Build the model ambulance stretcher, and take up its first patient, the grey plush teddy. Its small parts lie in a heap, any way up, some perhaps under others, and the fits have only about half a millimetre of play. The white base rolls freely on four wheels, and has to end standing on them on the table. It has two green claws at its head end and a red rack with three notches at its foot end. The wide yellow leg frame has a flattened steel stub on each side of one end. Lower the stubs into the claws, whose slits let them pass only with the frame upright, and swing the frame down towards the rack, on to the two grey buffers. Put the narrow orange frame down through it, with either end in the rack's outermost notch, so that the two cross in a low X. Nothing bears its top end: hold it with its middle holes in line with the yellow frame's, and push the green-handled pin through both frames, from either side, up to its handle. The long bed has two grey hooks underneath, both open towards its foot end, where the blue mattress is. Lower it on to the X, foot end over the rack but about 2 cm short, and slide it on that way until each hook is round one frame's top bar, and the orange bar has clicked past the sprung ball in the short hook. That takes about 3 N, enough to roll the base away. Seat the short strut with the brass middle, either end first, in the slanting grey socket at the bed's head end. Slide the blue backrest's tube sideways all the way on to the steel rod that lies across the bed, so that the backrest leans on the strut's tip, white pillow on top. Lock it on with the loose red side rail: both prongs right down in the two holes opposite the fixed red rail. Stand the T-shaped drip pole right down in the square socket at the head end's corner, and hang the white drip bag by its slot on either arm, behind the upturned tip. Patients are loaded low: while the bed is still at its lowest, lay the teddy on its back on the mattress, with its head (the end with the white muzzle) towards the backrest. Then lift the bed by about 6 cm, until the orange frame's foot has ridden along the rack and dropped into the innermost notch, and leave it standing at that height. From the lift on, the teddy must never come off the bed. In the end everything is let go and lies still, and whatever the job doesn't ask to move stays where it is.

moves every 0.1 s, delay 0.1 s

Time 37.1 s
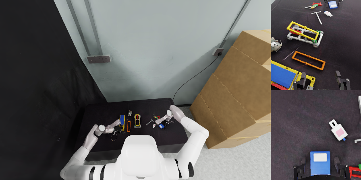C548 R565792380473595487456499590068e606690322 L460771363570564531540500408071e383716270

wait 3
R502494501
R503488502
R502481511502502496500
R500477519503503492500
R494481527505504489500
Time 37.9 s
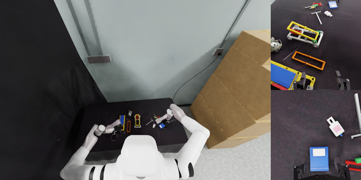C548 R567786383479597489458501591068e605687324 L460771363570564531540500408071e383716270

R489488532507505486500
R489492529506505486500
R491493524505505489500e475489518
R494494520504504491500e478489515
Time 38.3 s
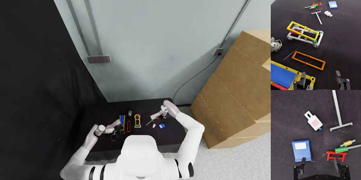C548 R563782395497600498466501594068e598684330 L460771363570564531540500408071e383716270

R498496512502502494500
R497497509502502496500
R499497510502502495500
R496497511502501495500
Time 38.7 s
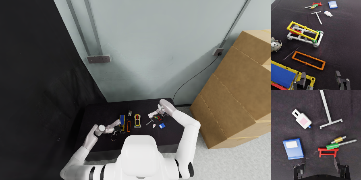C548 R562781399505600501469500595068e592682334 L460771363570564531540500408071e383716270

R497497509501502496500
R498498507501502496500e487493506
R499498507502502496500e488492506
R499496508502501496500
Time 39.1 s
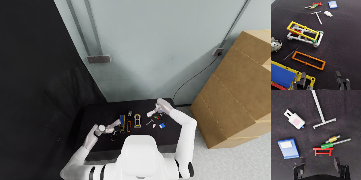C548 R561781402510599503471500596068e588681336 L460771363570564531540500408071e383716270

R499497507501501497500
R499498504
hold
hold
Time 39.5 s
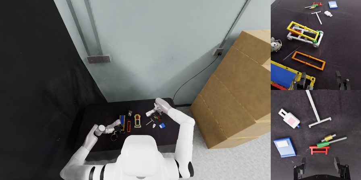C548 R561780404513599504471500596068e585681338 L460771363570564531540500408071e383716270

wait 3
R501509501
R501517501501500500500
R501520499
R501513499
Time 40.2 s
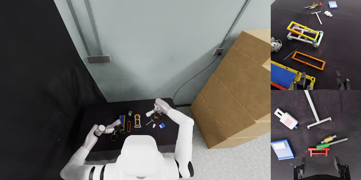C548 R562785404513599505472499596068e584683338 L460771363570564531540500408071e383716270

R500510500
R500509500
R500510499
R500509500
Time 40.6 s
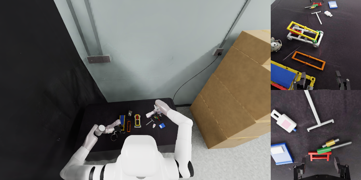C548 R562788404513599505472499596068e583685338 L460771363570564531540500408071e383716270

R500507500
R500507500
R500508500
R499506500e497498501
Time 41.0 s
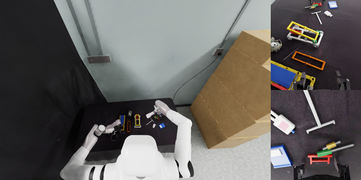C548 R562791405514599505472499596068e582687338 L460771363570564531540500408071e383716270

R499503500e498496501
hold
hold
hold
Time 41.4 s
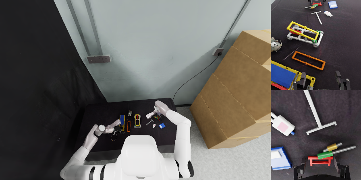C548 R562792405513599504472499596068e581686339 L460771363570564531540500408071e383716270

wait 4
R500500500501500501478
R500500500501500501478
R502500499500500500486
R501500500500500500490
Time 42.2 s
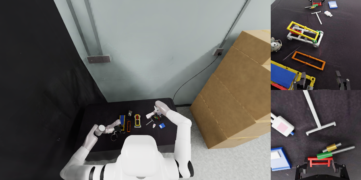C548 R562792405513599505471499596057e582686338 L460771363570564531540500408071e383716270

R500500500500500500490
R500500500500500500490
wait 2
R500494500
R500488499
R501477501
R501471501
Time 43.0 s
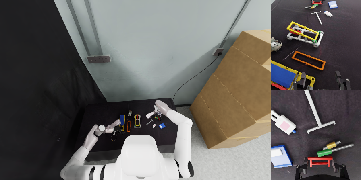C548 R562787404513599505471499596057e583684338 L460771363570564531540500408071e383716270

R500480502
R500493501
hold
hold
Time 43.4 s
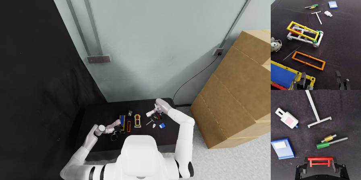C548 R562782405513599505471499596057e585681338 L460771363570564531540500408071e383716270

hold
R507503507500492499490
R513507514500484499490
R515509517500482499490
R513508515500484499490
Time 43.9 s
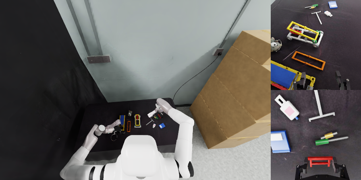C548 R566784409512599507454499589057e583682338 L460771363570564531540500408071e383716270

R509505510500490499490
R505508506500494499490
R502510505500495500490
R502510503500496500490
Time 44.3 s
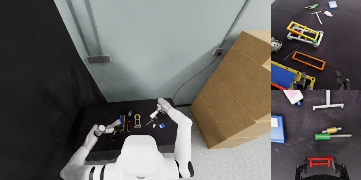C548 R568787412512599508443500582057e581684339 L460771363570564531540500408071e383716270

R503508503501497500490
R501506502
R500506501
R499507501
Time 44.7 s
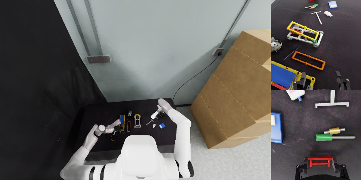C548 R570789413512599510442499581057e580686339 L460771363570564531540500408071e383716270

R499509500
R499506500
R499502500
hold
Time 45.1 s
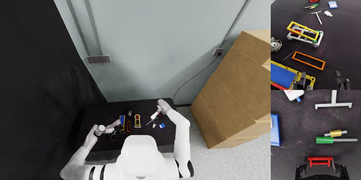C548 R569791413512599509442499581057e579688339 L460771363570564531540500408071e383716270

hold
hold
R499500500500499500514 L500500500500500500475
R499500500500499500511 L500500500500500500475
R499500500500500500507 L500500500500500500484
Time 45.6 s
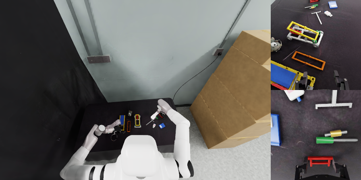C548 R570791413512599510441499581066e579688339 L460771363570564531540500408049e383716270

hold
hold
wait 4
R499493499 L503502499502492498500
R498485499 L506504498504485497500
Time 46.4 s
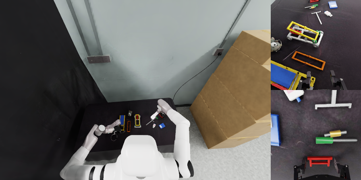C548 R569791412512599509441499581067e580687339 L460770365569563536545502411047e383716268

R498481498500506505500 L508508492503484497500
R496483496501512510500 L509508492503484497500
R498489495502515511500 L509507492503484497500
R497494495502515511500 L510507492503485496500
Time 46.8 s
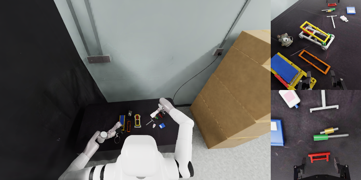C548 R567785411503599510454492588067e586683337 L462773364560557556566505425047e385719259

R497497495502515511500 L510506493504484496500
R497498496502515512500 L510506493504483496500
R497499495502515512500 L511506493504484495500
R498499495502515511500 L511506494504484495500
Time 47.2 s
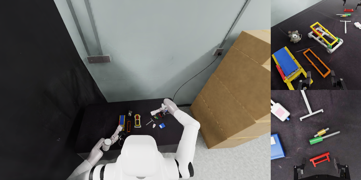C548 R566784409489598514477483596067e595683332 L464774363546550573582506444047e391724250

R498498495501515512500 L511507493503484496500
R498498495501516512500 L511507493503484496500
R499499495502516511500 L511506494504484495500
R497499494502515511500 L511507494504484495500
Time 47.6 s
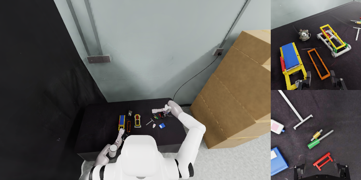C548 R564783408477595521502479598067e603684327 L467776362529542586594505466047e401732242

R497499494502515512500 L510509494503483496500
R498498495502515512500 L510509494503483496500
R499499494501515511500 L511509494503484495500
R498498494501515511500 L510509494503483496500
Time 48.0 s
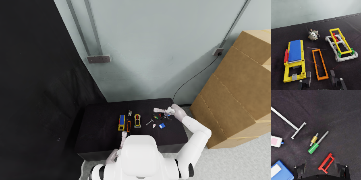C548 R563782406467589531528478594067e610686320 L469778360508535593600502491047e414739237

R498498494502515511500 L507506496502490497500
R499499494502515511500 L506504497
R498499494501515511500 L500502499
R499499494501515511500 L500502499
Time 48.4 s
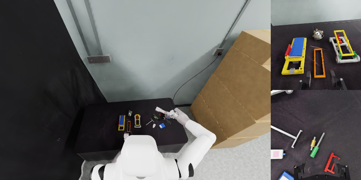C548 R561781404461582541551482584067e615689313 L471779359501533594600499499047e422741236

R499499494502515511500e511510481
R499499494502515512500e510510481
R497499494501515512500
R499499494501515511500
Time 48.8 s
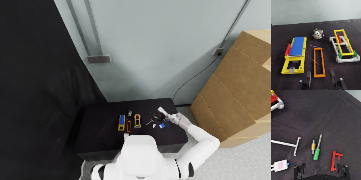C548 R560781402458574553571490570067e619692306 L471780359501534594600499499047e422741236

R498498494502515511500
R499499494502516511500
R499500495501509506500
R500501497
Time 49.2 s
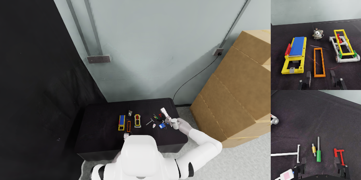C548 R559780400460567562584500555067e620693302 L471780359501534594600499499047e422741236

R501498501
R502499501
R502499501
R502499501
R502499501
hold
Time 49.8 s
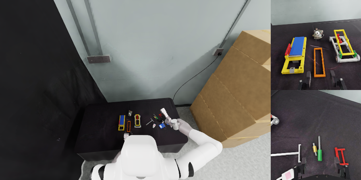C548 R559780400460567563584499554067e621693302 L471780359501534594600499499047e422741236

hold
hold
hold
R500500500500500500460 L500511508
R500500500500500500460 L500521515
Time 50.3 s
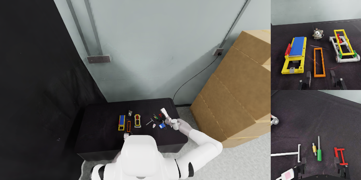C548 R559780400460567563584499554054e621693302 L471782360501534594600499499047e422742237

R500500500500500500467 L499520516
R500500500500500500486 L499516514
R500500500500500500495 L499511511
L499507508
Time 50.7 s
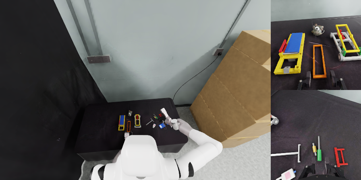C548 R559780400460567563584499554021e620693302 L471789365501534594600499499047e425744241

R498509503 L500503505
R496516506 L500500503
R494519504
R496513502
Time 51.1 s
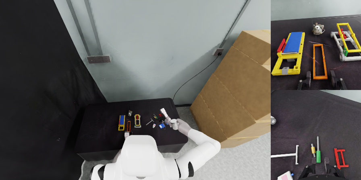C548 R559784403460566563584499554021e619695304 L471790366501534594600499499047e425745242

R497510501
R496509502
R496510501
R496509501
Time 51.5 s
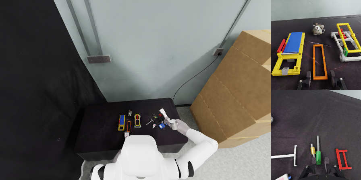C548 R558787404460566563584499554021e617697306 L471790366501534594600499499047e425745242

R497507501
R496507501
R497508501
R497507500
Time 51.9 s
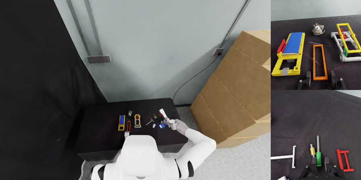C548 R558790405460566563584499554021e616699307 L471790366501534594600499499047e425745242

R498504499
R498501499
R498501499
R498501499
R498501499
R498501499
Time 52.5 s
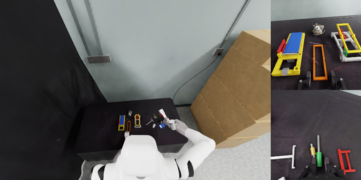C548 R557791405460567563584499554021e615699307 L471790366501534594600499499047e425745242

hold
hold
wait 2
R500500500499500500479 L500500500500500501473
R500500500499500500479 L500500500500500501473
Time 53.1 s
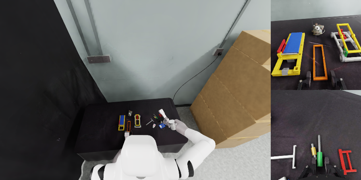C548 R557791404460567563584499554011e615699307 L471790366501534594600499499037e425745242

R500499501500500500490 L500500499500500500483
R500500500500500500490 L500500499500500500488
R500500500500500500490 L500500499500500500488
L500501499500500500488
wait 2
R500494500 L500495500
R500487500 L500488500
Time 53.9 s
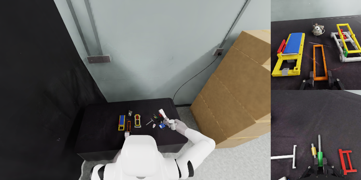C548 R557791404460567562584500555011e616699307 L471789366501534594600500499033e425745242

R501477501 L500477500
R502469502 L499471500
R501479502 L499480501
R501491502 L499492501
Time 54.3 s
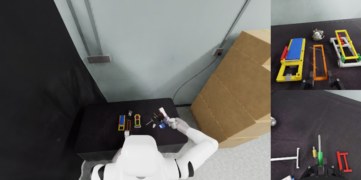C548 R557782405460567563584499555011e618696306 L472780366501533594600499499033e424744241

hold
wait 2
R495500498501495500490 L510492507497499498490
R489500497502489500490 L522485512494499496490
R488501497502488500490 L527477516496499494490
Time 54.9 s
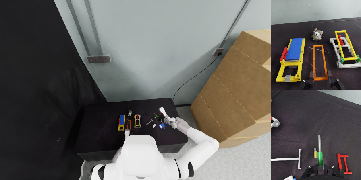C548 R554781404455566560579499561011e618695306 L475779368501539592600498500033e428746243

R488501497502488500490 L527478516495498494490
R487501497502487500490 L528478516494498494490
R488501498502488500490 L528477516496498494490
R487501498502488499490 L527477516496498494490
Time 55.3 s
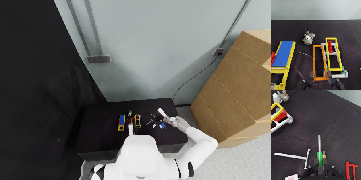C548 R549782402444564553567497574011e616696308 L485771373501547588600491504033e439749250

R486501496502486499490 L529478516494499494490e527504529
R488500497502488500490 L524481514496499495490e519503529
R487501497503487500490 L517492511498499497490
R483502495503483500490 L514505507498499498490
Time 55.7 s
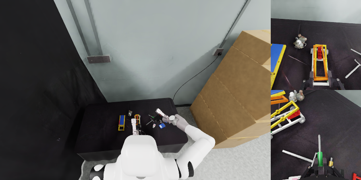C548 R544782401435563543551494586011e613697312 L494766377502553585599485507033e448750258

R481502495503482499490 L509505504e495501514
R482501497503482499490 L504501502e486501514
R481501496503481500490 L500498503
R482501496504481500490
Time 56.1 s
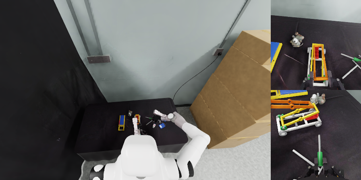C548 R535782398426562526525490596011e608698318 L496767378502554584598484508033e447751262

R483502496503483499490
R484502497503485499490 Le488500509
R488501498502489499490 Le486500511
R491501499501494499490 L499499502
